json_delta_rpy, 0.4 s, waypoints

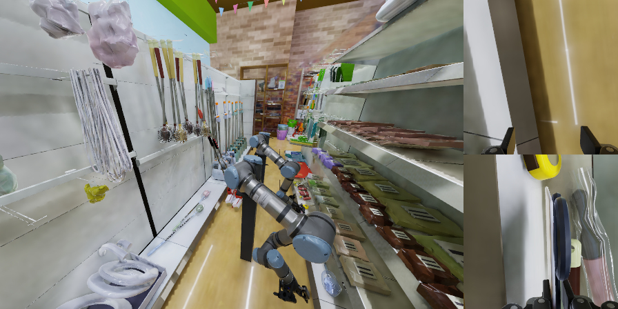R -468 -105 60, -82 -7 -57, -58 2 82, 15. L -348 612 76, -55 2 -84, 83 -16 -54, 66. Camera -112 1117 1093, 29 -89 -37, -95 -31 0

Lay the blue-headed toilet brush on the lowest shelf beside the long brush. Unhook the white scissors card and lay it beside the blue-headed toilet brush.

{"right": {"position": {"x": -33.3, "y": -5.1, "z": -29.3}, "rotation": {"roll": -0.3, "pitch": -0.3, "yaw": 0.0}, "grip": 0.00}, "left": {"position": {"x": -0.2, "y": 0.0, "z": 0.1}, "rotation": {"roll": 0.0, "pitch": 0.0, "yaw": -0.1}}}
